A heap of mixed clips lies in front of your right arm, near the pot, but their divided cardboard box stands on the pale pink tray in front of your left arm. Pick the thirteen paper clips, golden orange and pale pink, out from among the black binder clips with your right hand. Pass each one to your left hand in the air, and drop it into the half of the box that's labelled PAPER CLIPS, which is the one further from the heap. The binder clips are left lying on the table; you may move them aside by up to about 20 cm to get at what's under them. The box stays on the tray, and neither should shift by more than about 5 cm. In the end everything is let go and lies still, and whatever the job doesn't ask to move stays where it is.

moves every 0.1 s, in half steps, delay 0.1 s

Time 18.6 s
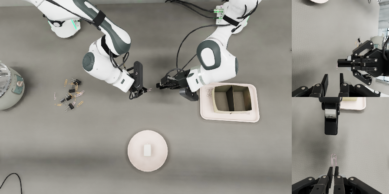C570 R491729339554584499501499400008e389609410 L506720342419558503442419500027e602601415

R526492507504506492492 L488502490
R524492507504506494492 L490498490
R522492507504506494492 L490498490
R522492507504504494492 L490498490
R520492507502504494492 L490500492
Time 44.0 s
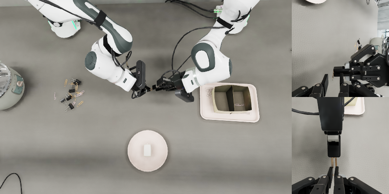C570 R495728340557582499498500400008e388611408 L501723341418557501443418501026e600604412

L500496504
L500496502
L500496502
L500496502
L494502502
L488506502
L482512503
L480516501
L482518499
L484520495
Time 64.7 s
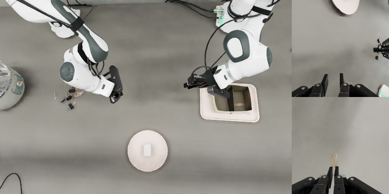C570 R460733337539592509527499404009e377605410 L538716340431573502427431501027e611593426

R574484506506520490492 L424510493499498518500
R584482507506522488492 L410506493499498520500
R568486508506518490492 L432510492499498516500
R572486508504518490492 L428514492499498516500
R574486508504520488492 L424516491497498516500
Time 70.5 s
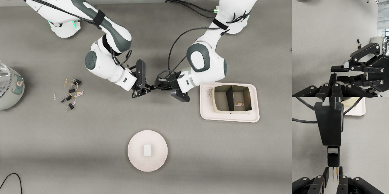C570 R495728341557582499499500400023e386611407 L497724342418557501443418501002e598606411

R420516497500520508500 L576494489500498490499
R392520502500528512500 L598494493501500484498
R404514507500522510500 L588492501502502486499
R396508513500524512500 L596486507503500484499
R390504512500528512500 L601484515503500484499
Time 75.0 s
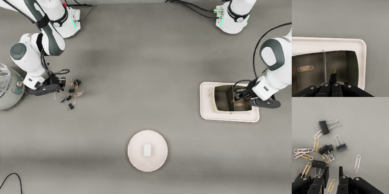C570 R370746351501600495403500477023e367593429 L601728327471596498404471503002e619594423

R442506516506516502500 L563486538506498490499
R446508512506514502500 L559486538506498490499
R450510512506512502500 L555486536506496492499
R456512509506510502500 L549486536506496494499
R460512507504508502500 L545486537506496494499
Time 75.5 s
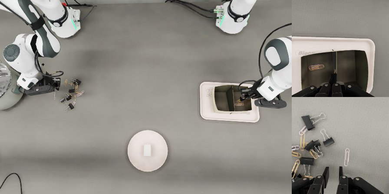C570 R363747352501600497401500484023e365593428 L607729326475597498403475503002e620594423

R462512505504508502500 L545486537506496494499
R462510503504508502500 L543486537506498494499
R462510501504508500500 L543486537506498492499
R468508501504506500500 L539486537506496494499
R472506501502506500500 L533484535506496496499
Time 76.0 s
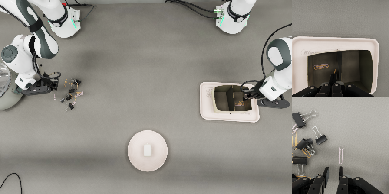C570 R360749353500600499401500488023e365593427 L610729326477597498403477504002e620594423

R478504501 L531484535506496496499
R482504501 L529484535506496496499
R484504501 L529484535506496496499
R484504501 L529484535506496496499
R486502500 L523486533
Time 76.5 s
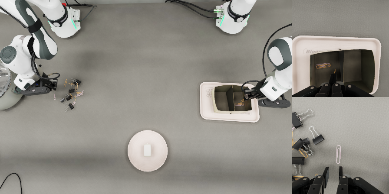C570 R358749353500600499401500489023e364593427 L612729327478598499402478502002e621594423

R490502500 L515488528
R496502500 L505494520
L498498510
L494502500
L494506494
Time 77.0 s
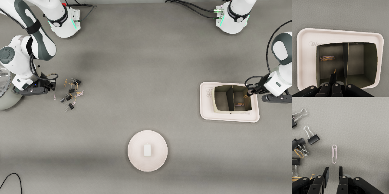C570 R356749353500600500400500491023e364593426 L615726331479598500402479501002e622592427

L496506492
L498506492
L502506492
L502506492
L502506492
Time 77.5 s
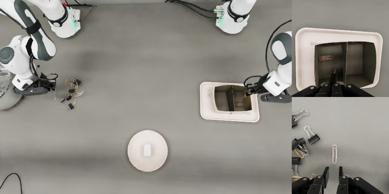C570 R356749353500600500400500490023e364594426 L614726332479598500402479501002e622592428

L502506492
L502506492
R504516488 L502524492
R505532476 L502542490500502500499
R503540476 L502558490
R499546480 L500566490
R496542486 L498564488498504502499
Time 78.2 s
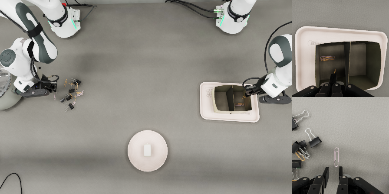C570 R358752352501600500400501490023e365595423 L615731332480598502402480500002e622593424

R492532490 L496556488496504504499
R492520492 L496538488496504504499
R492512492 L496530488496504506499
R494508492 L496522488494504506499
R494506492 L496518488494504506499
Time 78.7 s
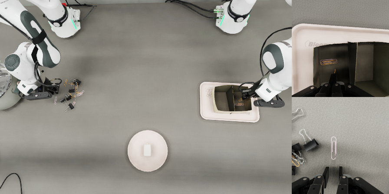C570 R358757351500600501401500490023e367598418 L615740332481598503402481501002e620596418

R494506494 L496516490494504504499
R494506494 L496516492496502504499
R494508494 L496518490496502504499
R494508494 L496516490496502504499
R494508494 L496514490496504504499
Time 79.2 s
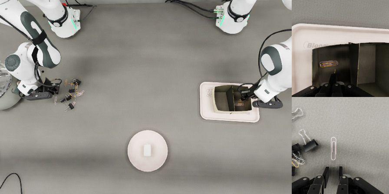C570 R358758351500600501401500490023e367599417 L615744331481598502402481502002e620598415

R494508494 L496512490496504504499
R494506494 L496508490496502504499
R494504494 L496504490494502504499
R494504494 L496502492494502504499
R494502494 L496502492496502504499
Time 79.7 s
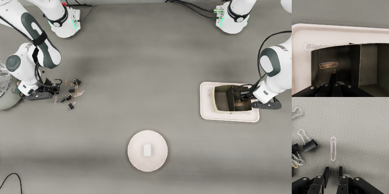C570 R357759351500600501401500490023e367599416 L615745331481598502402481502002e620599414

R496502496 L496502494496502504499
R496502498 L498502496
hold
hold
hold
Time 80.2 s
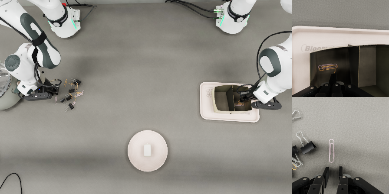C570 R357759350500600500400500490023e366599416 L614745330479598501402479503002e620599414

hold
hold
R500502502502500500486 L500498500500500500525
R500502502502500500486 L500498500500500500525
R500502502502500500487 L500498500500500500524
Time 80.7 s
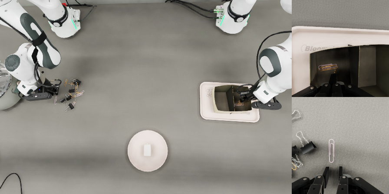C570 R357759350500600499400500490017e366599416 L614746330479598501402479504008e620599414

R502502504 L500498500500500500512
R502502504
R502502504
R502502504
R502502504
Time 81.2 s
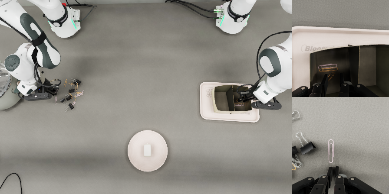C570 R357759350500600499400500490010e366599416 L614746330479598501402479504027e620599414

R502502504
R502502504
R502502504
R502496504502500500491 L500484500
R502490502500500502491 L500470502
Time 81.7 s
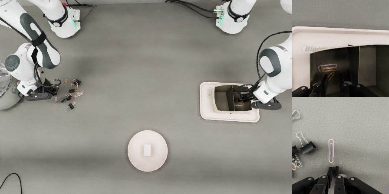C570 R357759350500600500400500490010e366599416 L614745330479598501402479504027e620599414

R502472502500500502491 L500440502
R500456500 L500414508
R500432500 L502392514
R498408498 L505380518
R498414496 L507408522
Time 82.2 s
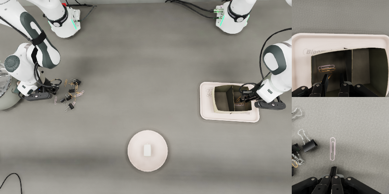C570 R357757351500600502401500489001e366598418 L613736328478598499402479505027e621596418

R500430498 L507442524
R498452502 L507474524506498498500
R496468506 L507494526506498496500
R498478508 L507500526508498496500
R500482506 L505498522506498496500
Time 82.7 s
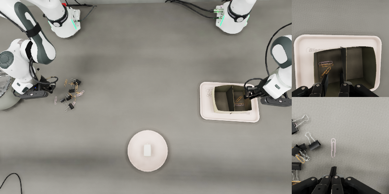C570 R357749350500600501401500490001e365594424 L614727328478598499403478505027e622593425

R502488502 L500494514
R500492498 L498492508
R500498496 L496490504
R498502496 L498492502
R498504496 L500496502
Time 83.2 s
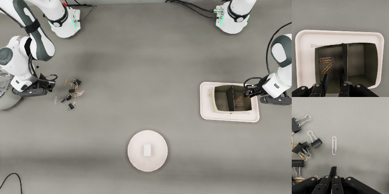C570 R357747351500600500400500490001e364593427 L614727330479598501402479504027e622593426

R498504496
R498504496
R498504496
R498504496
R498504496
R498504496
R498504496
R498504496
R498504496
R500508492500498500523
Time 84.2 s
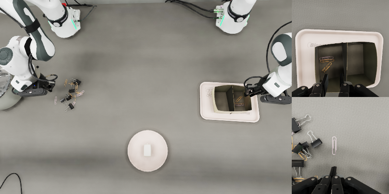C570 R357747351500600500400500490001e364593427 L614727331479598501402479504027e622592427

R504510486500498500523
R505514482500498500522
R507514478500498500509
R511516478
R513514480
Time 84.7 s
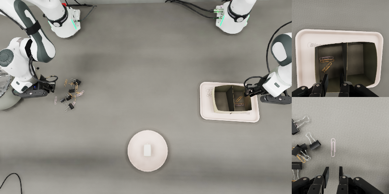C570 R357748349499600500400499490023e365594425 L614727331479598501402479504027e622592427

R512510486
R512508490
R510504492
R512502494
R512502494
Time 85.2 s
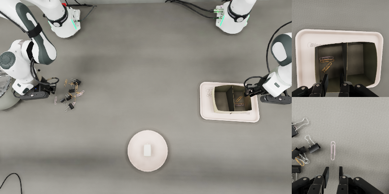C570 R357749348498600500401498489023e366595423 L614727331479598501402479504027e622592427

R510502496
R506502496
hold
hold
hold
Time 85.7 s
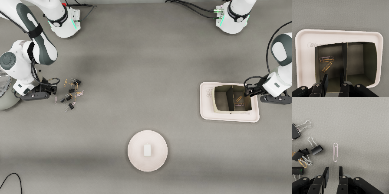C570 R358749347499600500400499490023e366595423 L614727331479598501402479504027e622592427

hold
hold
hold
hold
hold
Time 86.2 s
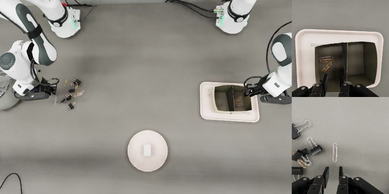C570 R358750347500600500401500490023e366595422 L614727331479598501402479504027e622592426

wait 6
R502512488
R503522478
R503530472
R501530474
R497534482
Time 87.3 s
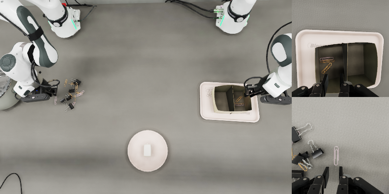C570 R359751345500600500401500490023e366596421 L614727330479598501402479504027e622592426

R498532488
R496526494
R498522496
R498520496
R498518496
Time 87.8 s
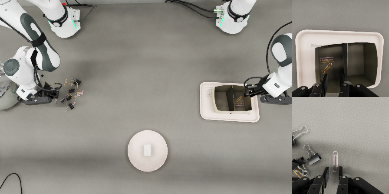C570 R359756344500600500401500490023e368600416 L614727330479598501402479504027e622592426

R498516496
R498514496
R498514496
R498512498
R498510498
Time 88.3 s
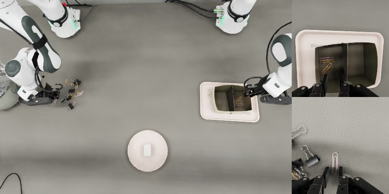C570 R359758343500600500401500490023e368601414 L614727330479598501402479504027e622592426

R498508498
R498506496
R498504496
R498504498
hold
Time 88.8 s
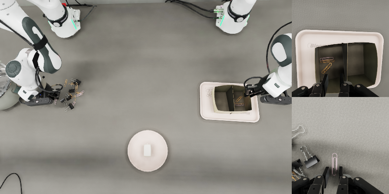C570 R359759343500600500401500490023e368601413 L614727330479598501402479504027e622592426

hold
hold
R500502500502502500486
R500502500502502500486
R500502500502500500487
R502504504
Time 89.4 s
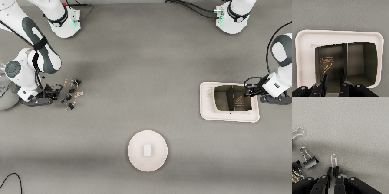C570 R358759343500600500401500490010e368601413 L614727330479598501402479504027e622592426

R502504504
R502504504
R502504504
R502504504
R502502504
R502502504
R502498504500500500491
R500492504500500500491
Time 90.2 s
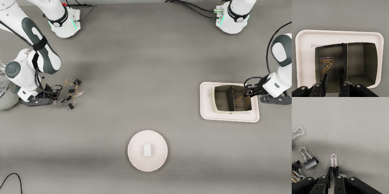C570 R359759343500600500401500490010e368601413 L614727330479598501402479504027e622592426

R500474504500500500491
R500458504500500500492
R500434504500500500492
R500410504500500500492
R498416504
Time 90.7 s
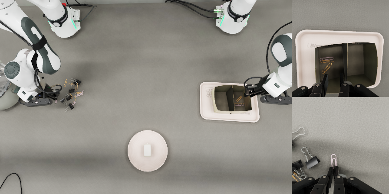C570 R359757343501600501401501490008e367601414 L614727330479598501402479504027e622592426

R496430506
R496450508
R494468512
R492474514498502506492
R494478514
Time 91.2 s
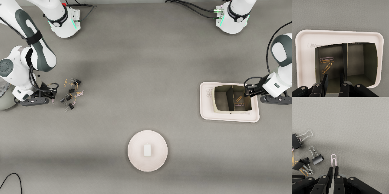C570 R359750342501600501401501489008e366597419 L614727330479598501402479504027e622592426

R498480512
R500484506
R500492502
hold
R498504498
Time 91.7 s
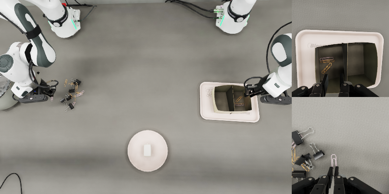C570 R359747344500600500401500490008e366595423 L614727330479598501402479504027e622592426

R498506496
R498506496
R498506496
R498506496
R498506496
R498506496
R498506496
R498504496
R498504494
R498502494
R500500492
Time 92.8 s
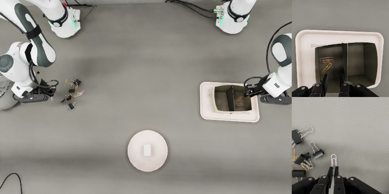C570 R359747344500600501401500490008e366595422 L614727330479598501402479504027e622592426

R500500494
R500500496
hold
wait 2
R530494499496492498492 L474498503500500506500
R560490498492482498492 L448494506500498512500
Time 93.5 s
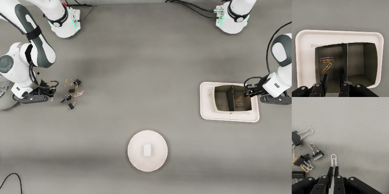C570 R359747343500600501401500490008e366596422 L614727330479598501402479504027e622592426

R588486497488474496492 L426492508501498516500
R574486502490478496492 L440494510500500514500
R578484509490474496492 L438492512500500514500
R578480513488472496492 L432490512501500516500
R588476513486468494492 L420486515501500518500
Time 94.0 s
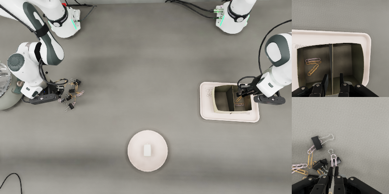C570 R371747341500600496402499479008e369596422 L604727331472596501404472503027e621592426

R569476518490474494492 L438488514500500514500
R571472520490472494492 L434486514500500514500
R575470518488470494492 L429484516501500516500
R589468515486466492492 L417484517501500518500
R569472518490474494492 L435486516502500514500
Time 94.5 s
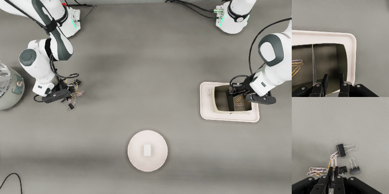C570 R385745340503599490407499464008e371595424 L592726332464593500407464503027e620592426

R573474520490474492492 L433484518502500514500
R575472518490472492492 L429484516503500516500
R587470517488468490492 L417482519501500518500
R567474518492476492492 L435486516502502514500
R571472518492476490492 L431486518502502514500
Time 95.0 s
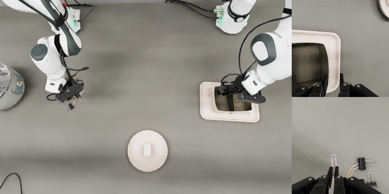C570 R400743340508599485414499449008e373595425 L580724333456590500410456502027e618592426

R574472514490474490492 L427486516503500516500
R588470511488470488492 L417484517503500520500
R566474510492478490492 L434488514503500516500
R568474508492478490492 L432490514503502516500
R570472504492476490492 L426490514503502516500
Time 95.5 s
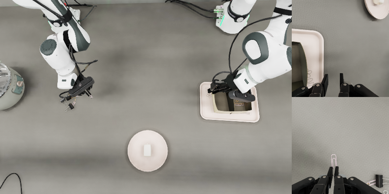C570 R415741341514597482423500436008e375595426 L568722335449586500414449502027e616592427

R584472499490470488492 L414490515503502518500
R564478500492478490492 L430494512502502514500
R566480498492476490492 L428496510503502516500
R570484498492476490492 L426496506503500516500
R584484495492472488492 L414494507503500518500
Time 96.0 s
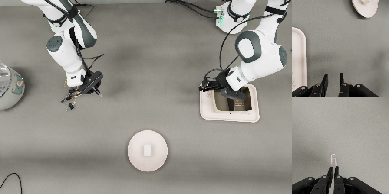C570 R428737341522596480433500426008e377595426 L557720337442581500419442502027e615592427

R566490496494478490492 L430496502502500514500
R570492494494478490492 L426496500503502516500
R576492493494476488492 L422496497501500516500
R588490493492472486492 L410494497501500520500
R568492494494478488492 L428496498500502514500
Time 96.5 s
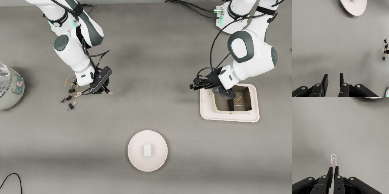C570 R442734341529594481445500416008e378596424 L545719339435576500424435501027e613593426

R572492494494478488492 L424498499500502514500
R576492493494474488492 L420496497501500516500
R592488495494470486492 L408494497501500520500
R572490496496478488492 L426496496502500514500
R574492496498478488492 L424498497502500514500
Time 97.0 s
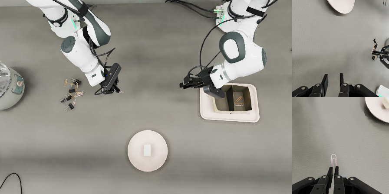C570 R456732341537591483459499409008e379599420 L533718341428570501430428501027e611594424

R578492495498476486492 L420496495501500516500
R592488499497470484492 L408494497501500518500
R572490500500478488492 L426498496500500514500
R576492499500476486492 L424502497500500514500
R582492499500474486492 L420506495500500514500
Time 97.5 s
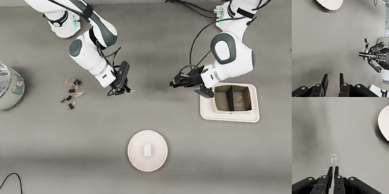C570 R470730340545588486472499404008e380602415 L522717343423564501436423501027e608596421

R592490501499470484492 L414506495500500514500
R576492501500476486492 L426508494500500512500
R568494500500478488492 L434516492500500508500
R558496500500480490492 L442520490
R554494502500480490492 L448522488
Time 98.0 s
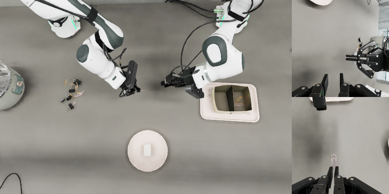C570 R482729340551586491484500401008e381607410 L512717344419559502441419501027e605598418

R550494502500482492492 L450520490
R544494503500484492492 L456518489
R538494503500484494492 L460514489
R534496503500486494492 L464512489
R532496505500486494492 L466512491
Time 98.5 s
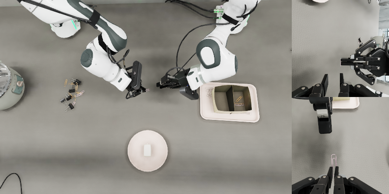C570 R489729340555584496492501400008e382610406 L506721343419558502442419501027e602601415

R530496505498486494492 L466512491
R530496507498486494492 L466512493
R524496507498488496492 L470510493
R520496507500490496492 L474506493
R514496508500492498492 L476504493
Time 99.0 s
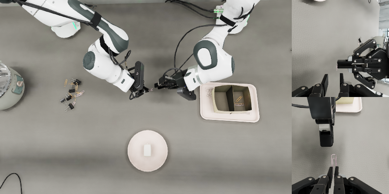C570 R493728339556583498495501400008e382612404 L504722343419558502442419501027e601602414

R512496508498492498492 L478504493
R512496508498492498492 L480504493
R510496508498494498492 L480504493
R510496508500494498492 L482504493
R508498504 L488504494
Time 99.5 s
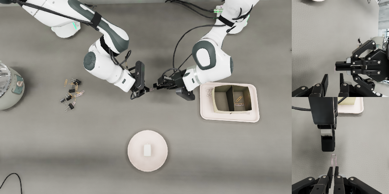C570 R494728340557582499498500400008e382612404 L502722343418558501442418501027e601603413

R504500502 L496504494
L502502496
L506498498
L504496500
L502496502
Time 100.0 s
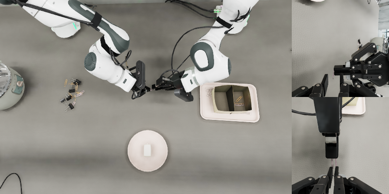C570 R494728340557582500499500400008e383613404 L501723342418558501442418501027e599604412

L500496504
L500496504
L502496504
L502496504
L502496502
L496500502
L490504502
L484508503
L482512503
L484514499
L486516494
